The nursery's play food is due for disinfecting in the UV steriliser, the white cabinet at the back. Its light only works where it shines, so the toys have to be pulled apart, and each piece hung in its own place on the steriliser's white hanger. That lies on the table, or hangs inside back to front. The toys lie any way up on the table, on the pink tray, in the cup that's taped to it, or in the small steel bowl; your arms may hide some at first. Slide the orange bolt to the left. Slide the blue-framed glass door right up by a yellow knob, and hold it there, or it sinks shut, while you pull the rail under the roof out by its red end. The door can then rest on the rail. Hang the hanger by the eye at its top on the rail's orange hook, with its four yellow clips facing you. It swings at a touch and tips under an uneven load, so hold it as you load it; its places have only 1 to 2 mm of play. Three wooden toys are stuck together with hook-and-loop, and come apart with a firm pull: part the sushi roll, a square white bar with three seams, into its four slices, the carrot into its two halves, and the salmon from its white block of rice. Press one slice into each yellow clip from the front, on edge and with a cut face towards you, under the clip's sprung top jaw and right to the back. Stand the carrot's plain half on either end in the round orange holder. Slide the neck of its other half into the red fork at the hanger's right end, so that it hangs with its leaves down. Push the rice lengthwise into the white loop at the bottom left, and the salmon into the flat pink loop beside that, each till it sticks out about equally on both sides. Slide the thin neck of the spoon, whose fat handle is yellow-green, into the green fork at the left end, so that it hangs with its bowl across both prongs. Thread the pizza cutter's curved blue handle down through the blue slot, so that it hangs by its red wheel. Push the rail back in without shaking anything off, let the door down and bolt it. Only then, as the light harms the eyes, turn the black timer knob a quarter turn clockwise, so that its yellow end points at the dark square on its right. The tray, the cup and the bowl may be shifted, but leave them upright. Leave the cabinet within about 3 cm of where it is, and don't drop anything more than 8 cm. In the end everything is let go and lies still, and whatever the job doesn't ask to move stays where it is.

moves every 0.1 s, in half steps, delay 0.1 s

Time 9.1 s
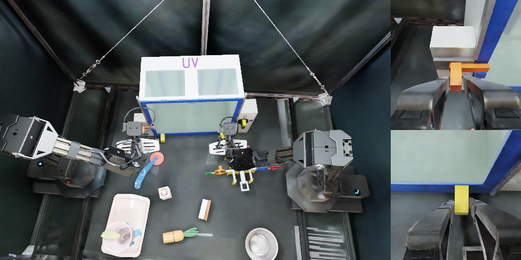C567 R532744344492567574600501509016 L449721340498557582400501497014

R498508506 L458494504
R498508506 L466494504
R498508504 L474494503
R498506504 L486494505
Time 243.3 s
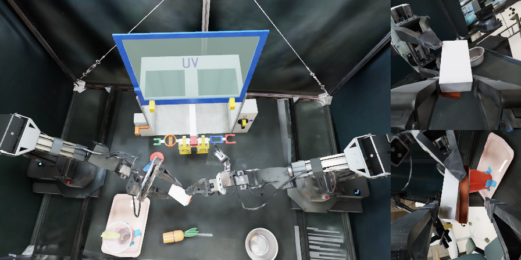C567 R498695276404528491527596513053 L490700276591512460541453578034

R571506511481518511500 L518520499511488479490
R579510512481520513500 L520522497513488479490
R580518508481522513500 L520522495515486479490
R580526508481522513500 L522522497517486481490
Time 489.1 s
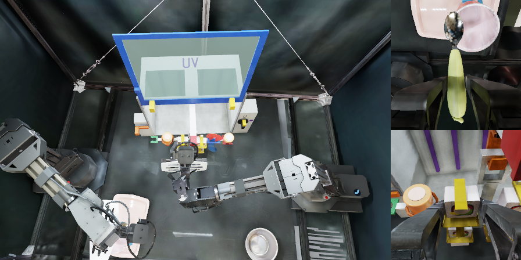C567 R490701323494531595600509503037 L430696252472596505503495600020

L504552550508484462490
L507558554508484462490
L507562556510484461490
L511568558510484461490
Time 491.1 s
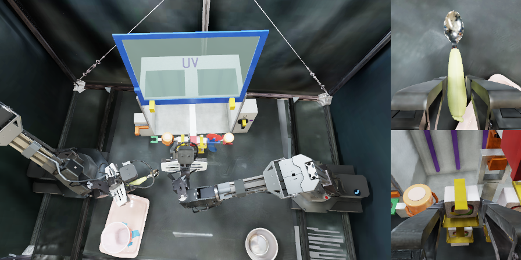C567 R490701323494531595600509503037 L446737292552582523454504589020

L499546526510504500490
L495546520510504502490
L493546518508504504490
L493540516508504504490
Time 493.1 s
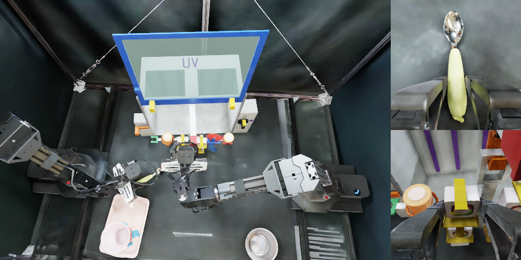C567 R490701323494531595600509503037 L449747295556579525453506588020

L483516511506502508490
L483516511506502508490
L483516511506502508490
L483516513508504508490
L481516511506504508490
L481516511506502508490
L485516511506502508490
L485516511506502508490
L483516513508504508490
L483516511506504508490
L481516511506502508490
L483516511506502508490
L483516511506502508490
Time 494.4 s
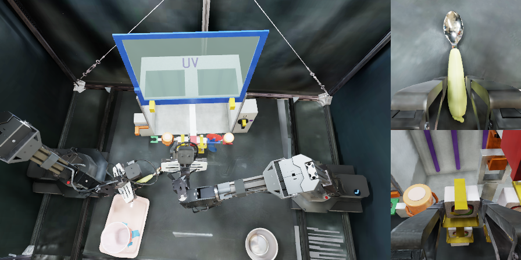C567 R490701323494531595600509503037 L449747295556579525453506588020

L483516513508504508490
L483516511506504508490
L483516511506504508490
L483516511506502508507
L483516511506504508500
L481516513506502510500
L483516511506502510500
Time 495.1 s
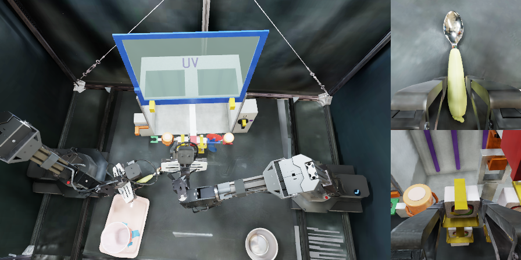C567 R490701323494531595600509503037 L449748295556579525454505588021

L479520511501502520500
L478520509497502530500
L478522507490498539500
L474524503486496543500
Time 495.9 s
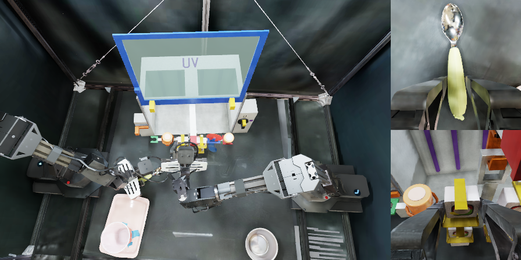C567 R490701323494531595600509503037 L447748296527595513455501589021

L468526494482494547500
L466526492482494549500
L466526492482496549500
L470522493482496547500
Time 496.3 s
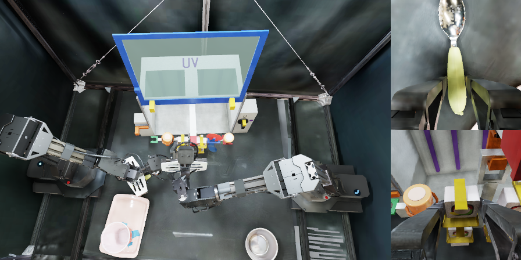C567 R490701323494531595600509503037 L446749295505600503453500588021

L472520493486498539500
L472518493488498533500
L476516495493502522500
L476518495497502516500
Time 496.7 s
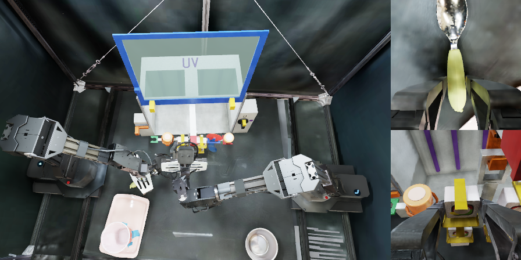C567 R490701323494531595600509503037 L445749294489599495451499587021

L478518497499502512490
L478518497500504510490
L478518497500504510490
L478518497500504510490
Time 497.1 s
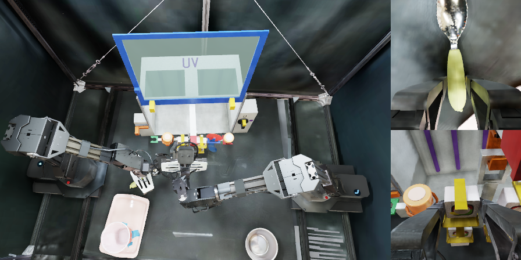C567 R490701323494531595600509503037 L445749294489599495451499587020

L480518499500504510490
L478518499500504510490
L478518499500504508490
L480518499500504508490
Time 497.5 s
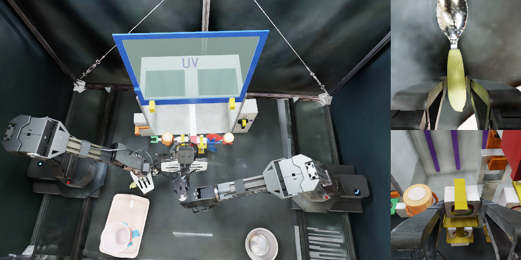C567 R490701323494531595600509503037 L445749294488599495451499587020

L478518499500504510490
L478518497500504510490
L476518497500504510490
L480518499500504508490
L478518499500504508490
L478518497500504508490
L476506495500504510490
L474496493500504508490
L467472490500504508490
L471452485502502504490
L476452491504506492490
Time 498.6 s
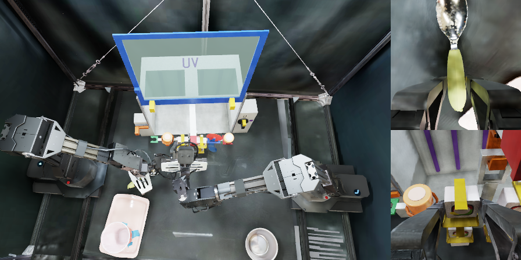C567 R490701323494531595600509503037 L442744293486599495451498587020

L480462499503512482490
L486476507505514472490
L491484512506516466490
L495490514506518462490
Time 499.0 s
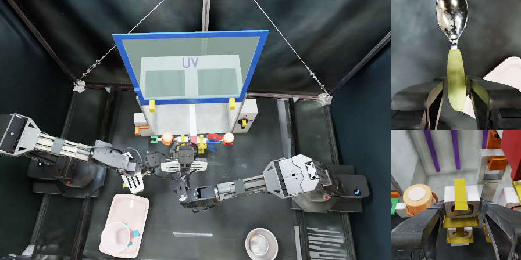C567 R490701323494531595600509503037 L441737294504600497456504590020

L495494516508520462490
L499496518508518462490
L499496516508518462490
L501496518510518461490
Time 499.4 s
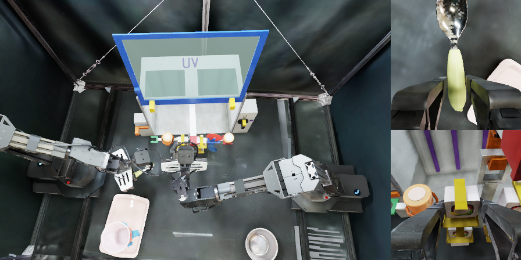C567 R490701323494531595600509503037 L442733297530595500465511593020

L503496518510518461490
L503498518512516463490
L505498520512516463490
L507498524514514463490
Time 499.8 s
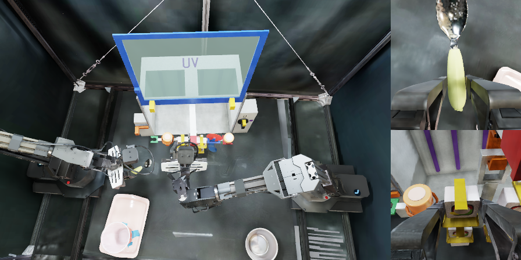C567 R490701323494531595600509503037 L444730300554584502477513596020

L509498524514512463490
L509498526518512463490
L509498526520512465490
L511498529522514467490
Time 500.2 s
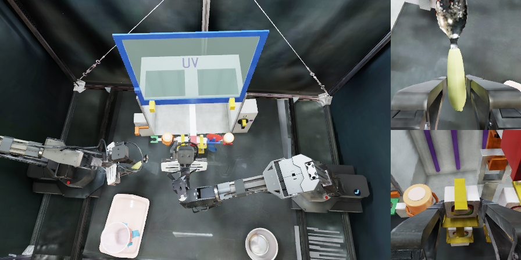C567 R490701323494531595600509503037 L447726305574567506484509598020

L514498531527514469490
L514500533527510471490
L516500533527508473490
L516504535519502475490
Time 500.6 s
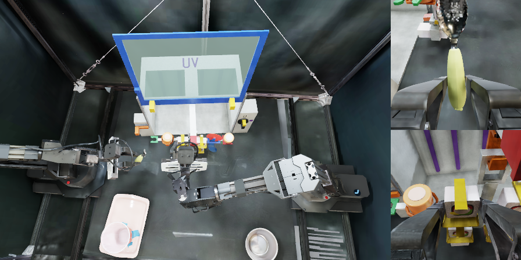C567 R490701323494531595600509503037 L450722312587548509493494600020

L514504537513500477490
L503510526508500490490
L499512518504504490490
L499516512502508490490
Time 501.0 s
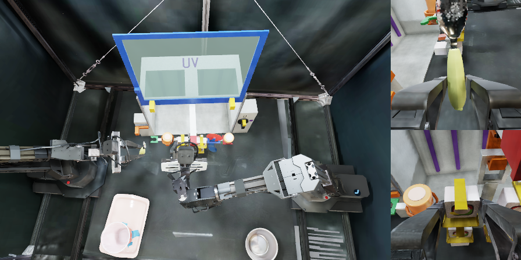C567 R490701323494531595600509503037 L453720318593535512492487599020

L497516514498504492490
L492516508492502492490
L490516500490504490490
L486516505488502491490
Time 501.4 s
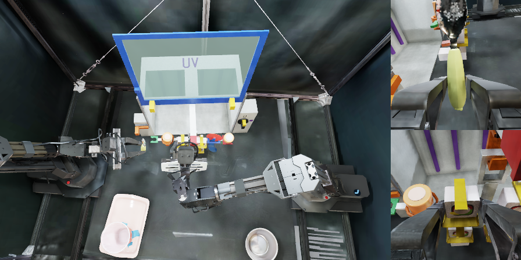C567 R490701323494531595600509503037 L453720322595528511491489599020

L494512502486500491490
L500512498486500491490
L504516490488502497490
L506514492492500500490
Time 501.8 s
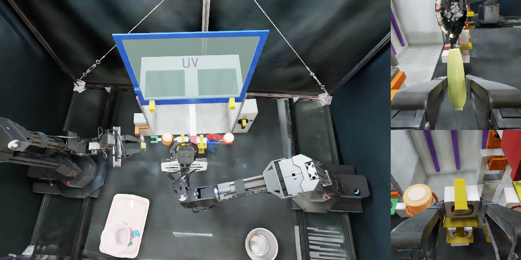C567 R490701323494531595600509503037 L454721324597522510490495599020

L504512492
L502512490
L498514492
L498512492
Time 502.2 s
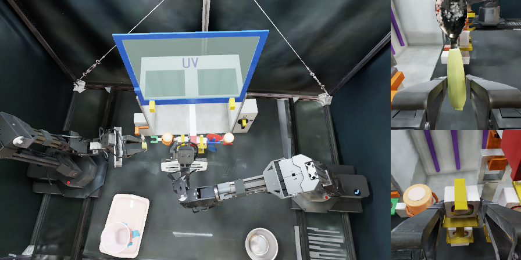C567 R490701323494531595600509503037 L454721324597522511490496599020

L498510492
L498510492
L498510492
L498510490
L498510492
L498512490
L498510492
L498510492
L498512490
L498510490
L498512490
L498512490
L496512490
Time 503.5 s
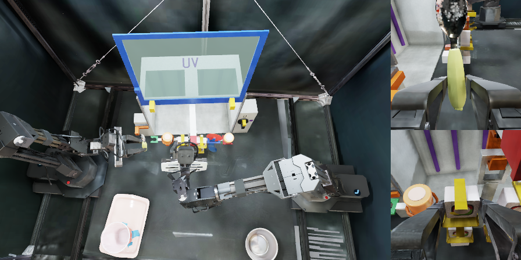C567 R490701323494531595600509503037 L455721324597522511489496599020

L498510490
L498510490
L498510490
L498510492
L498510490
L498512490
L498510490
L498510492
L496510492
L496510492
L498510492
L498510492
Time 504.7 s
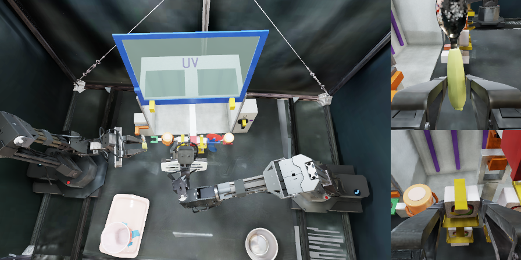C567 R490701323494531595600509503037 L455721324597522511490495599020

L498510492
L498510492
L496512490
L498508492496508500490
L500506492498514500490
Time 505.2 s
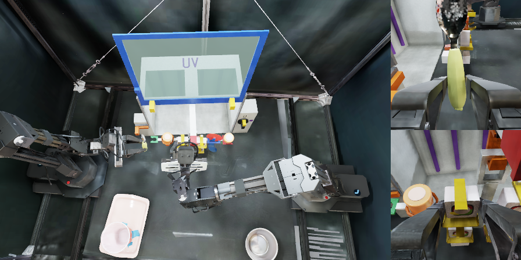C567 R490701323494531595600509503037 L455721324597522509492495600020

L504502496500526498490
L506498494502536496490
L506496496502540494490
L506496492500542494490
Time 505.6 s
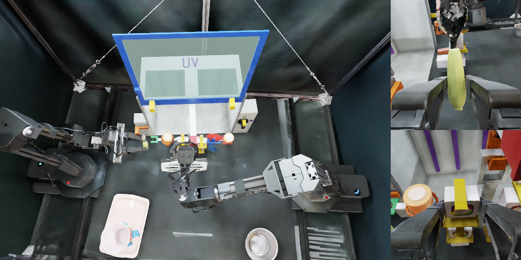C567 R490701323494531595600509503037 L456720325598519494508491599020

L508500490498532496490
L510502490496522498490
L512504491496510498490
L514504495496504498490
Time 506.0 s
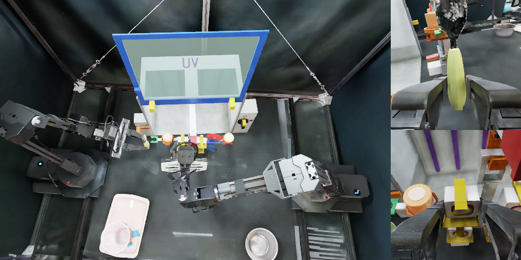C567 R490701323494531595600509503037 L457719324596518479523489597020

L512506497
L508506498
L504506496
L502506496
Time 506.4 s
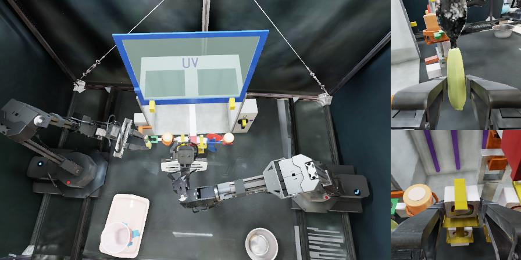C567 R490701323494531595600509503037 L459719324596518478524489597020

L500506496
L500506496
L500506496
L500506496
L500506496
L500506498
L500506498
L500506496
L500506496
L500506496
L500506496
L500506498
L500506496
L500506496
L500506496
L500506496
L500506496
L500506496
L500506496
L500506496
L500506498
L500504498
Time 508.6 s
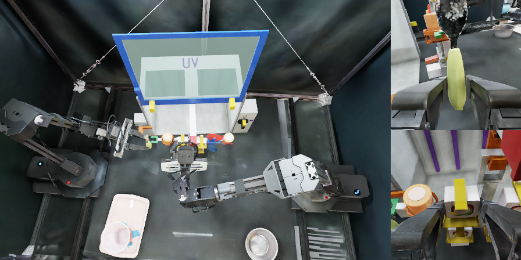C567 R490701323494531595600509503037 L459719324596518479523490597020

L500504496
L500504496
L500504496
L500504496
L500504496
L500502496
L500502496
L500502496
L500502496
L500504496
L500504496
L500504496
L500502496
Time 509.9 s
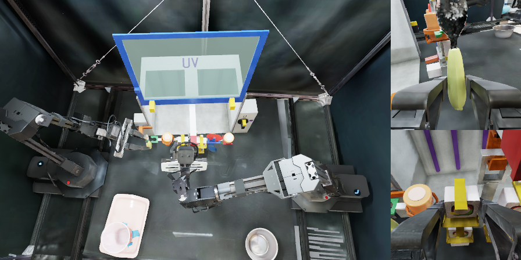C567 R490701323494531595600509503037 L459719325596517479523490597020

L500502496
L498500496496498500490
L496500498494498498490
L492496498494494498490
L490494500492490496490
L492492500492488496490
L494494498492490496490
L500498494494494498490
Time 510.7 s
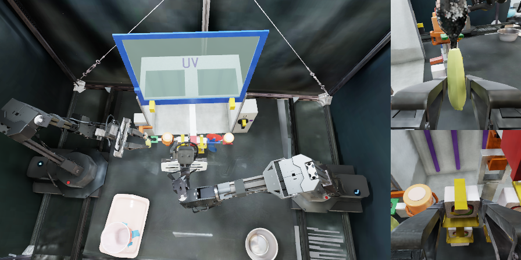C567 R490701323494531595600509503037 L459718326598515484517492598020

L506502492494498500490
L508502492
L508504490
L506504490
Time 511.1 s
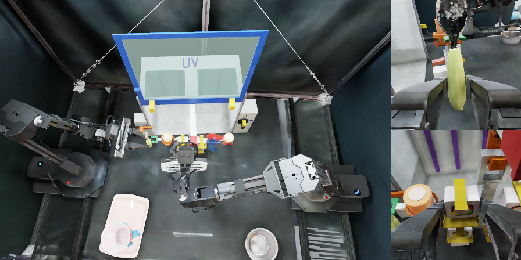C567 R490701323494531595600509503037 L460717326598514485516493598020

L502504492
L500504492
L500504492
L500504492
L500504492
L500504494
L500504494
L500504492
L500504492
L500504492
L500504492
L500504492
L500504492
L500504494
L500504494
L500504494
L500504494
L500504494
L500504494
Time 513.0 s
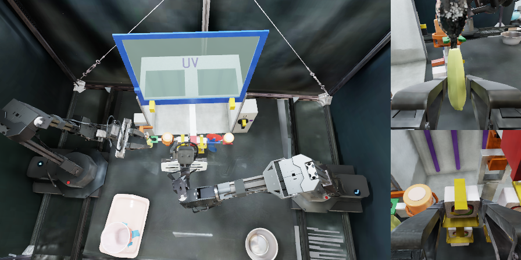C567 R490701323494531595600509503037 L460717326598514485516493599020

L498504494
L498504494
L500504494
L500504494
L500504494
L500504494
L498504494
L498504494
L500504494
L498506492
L498504494
L498504494
L498504490
L498502490498500500490
L497498488500498498490
L497496486502496498490
L495498486
L495500486
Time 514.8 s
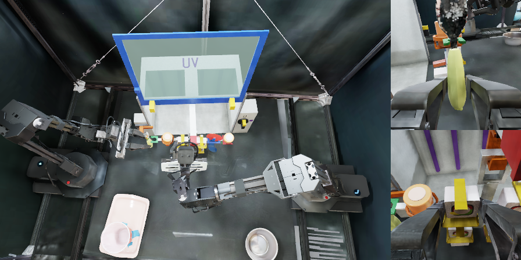C567 R490701323494531595600509503037 L460717325598513488513491599020

L498504490
L500504492
L506506492
L510508494496500502490
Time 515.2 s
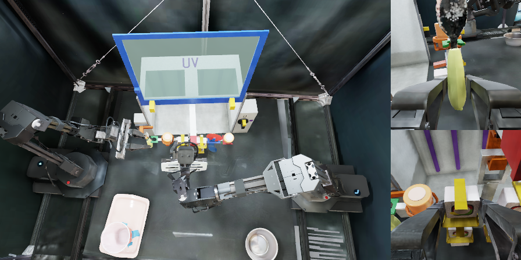C567 R490701323494531595600509503037 L461716325599513488513491599020

L514508491
L518508495498498502490
L520506497
L520506495500498500490
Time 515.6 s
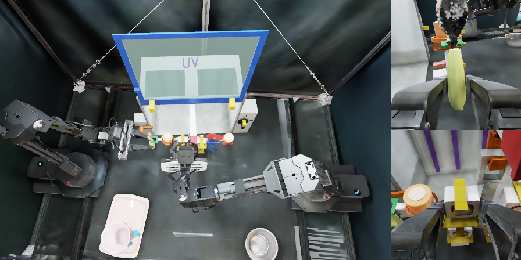C567 R490701323494531595600509503037 L464717325599513489512493599020

L512506497
L510508498500498502490
L508512498500498504490
L504516498500500506490
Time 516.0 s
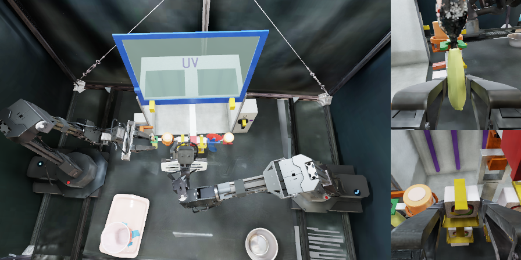C567 R490701323494531595600509503037 L466718325599514491510492599020

L500516498500500508490
L498512498
L498508496
L500504496
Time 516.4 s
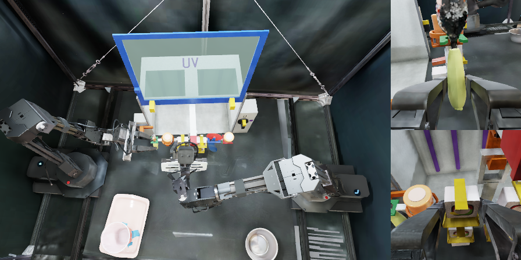C567 R490701323495531595600509503037 L466720325598517491510492599020

hold
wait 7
R500500498500500500514 L498502498498502500515
R500500498500500500513 L498500500500500500515
R500500498500500500511 L498500500500500500511
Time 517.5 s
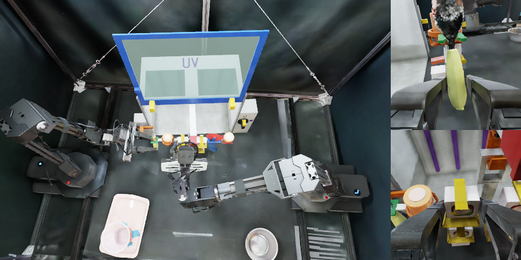C567 R490701323494530595600509503047 L466720323598517489513493599030

L498498510
R500502496 L496496510
R498502492 L494494510
R499496472 L480476505
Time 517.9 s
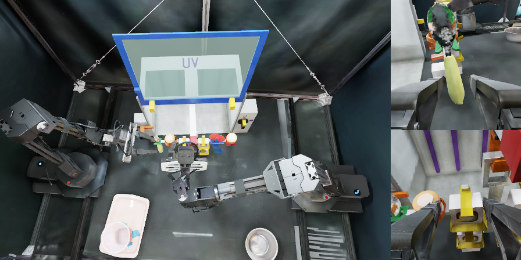C567 R490701323495530595600509503048 L466720323598518489513493599032

R498492450498500502500 L468460500
R497474432492492504500 L460456502506492500500
R496460426488484507500 L458460506510490504500
R499454442488486507500 L466472506510490504500
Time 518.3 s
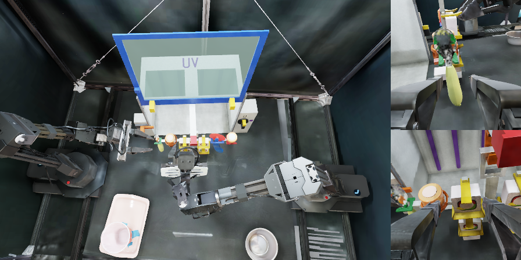C567 R490697315492532594599510505048 L461713323598518493509490599033

R506444452480482505500 L469474520518482505517
R510446455472474501500 L469472528524476507517
R512448459466468500500 L470464536528468509510
R514458463466466498500 L474460537528466509500
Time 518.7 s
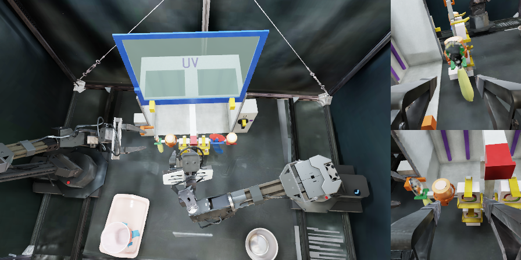C567 R491687309479544587598513517048 L455707328597521508497476597049

R515472469466466496500 L483454525520470507500
R515482471466466494500 L491450520514472505500
R517488477468464496500 L504442510506478504500
R519490485468466498500 L514442499500482502500
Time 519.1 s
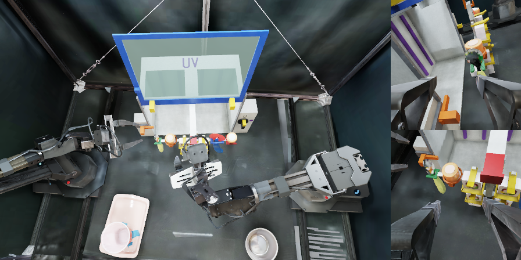C567 R494682303464561571593515535048 L453699331594524526483465592049

R517494487468464500500 L527444487494488502500
R517496487470464501500 L535450476488490503500
R519498489470462505500 L533468476484492509500
R514502489480476503500 L533470480490488502500
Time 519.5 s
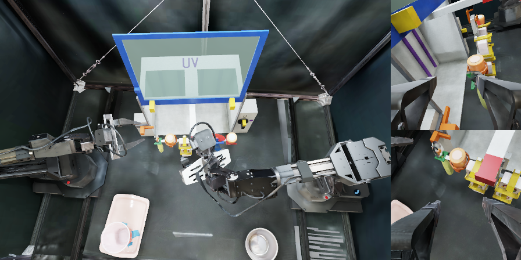C567 R497680302450571550583522551048 L458691327592528529480470593049

R512502489480476505500 L543466476494486502500
R515508487478470509500 L556456467502484504500
R519504489475464515500 L568452457504482508500
R512504497481478513500 L547468474502486506500
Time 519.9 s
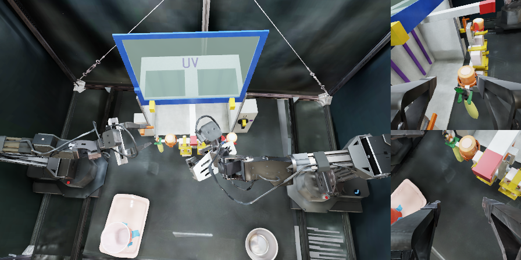C567 R500679301440573533572531562048 L466687320588534535473474593049

R512504495483482517500 L547474478502478504500
R514508489483476521500 L555476473504470504500
R510506490485480517500 L545478472504478504500
R512504501487486523500 L545478472508474500500
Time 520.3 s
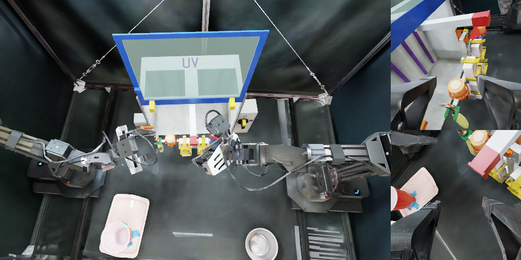C567 R503678302429568519559543568048 L474685315581537546463471588049

R516506501487484531500 L551478480510464498500
R520502503492486540500 L557478473516458495500
R521500513494494544500 L555478473518458493500
R521498515498504544500 L551476482517456487500
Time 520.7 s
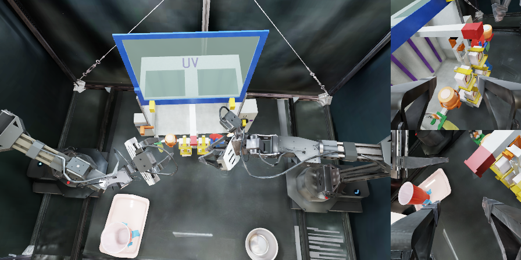C567 R508677302415551510542555573048 L482684310568534565445466576049

R521498521502510542500 L547478486517456485500
R521500525508516538500 L541480488517458483500
R521500529514520535500 L540480490515458479500
R522500535517528527500 L538480492515458477500
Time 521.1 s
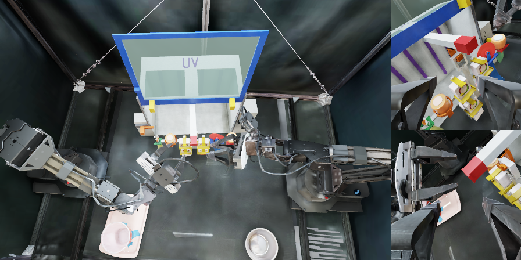C567 R512674306405527518531558575048 L490684308551523583425464556049

R524500537517534523500 L534480494515458475500
R524504539513538513500 L530480497513460473500
R524506541514542507500 L528480501513460471500
R524508543514542499500 L526480507510460467500
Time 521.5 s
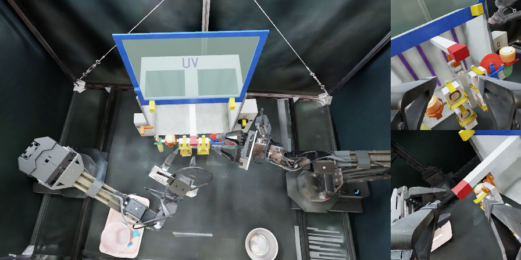C567 R517670313409511539539552576048 L496684305532511594411470534049

R522514539514544493500 L524480509508460466500
R520518539509544486500 L523480511506460466500
R516516537509544482500 L521480511506460466500
R514512535505542478500 L517480511504464466500
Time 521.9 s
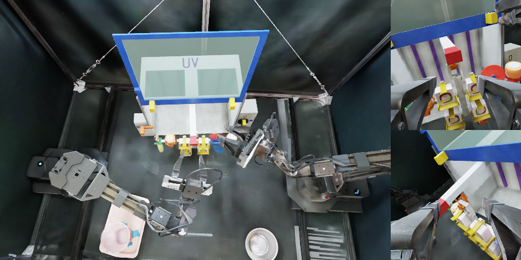C567 R522668320422509561559543569048 L501685305512504599402484512049

R512510535503542476500 L513480511502468466500
R511510529499540474500 L507478512503478474500
R511512527495540472500 L502476510503488482500
R509514526493540470500 L498476510501494488500
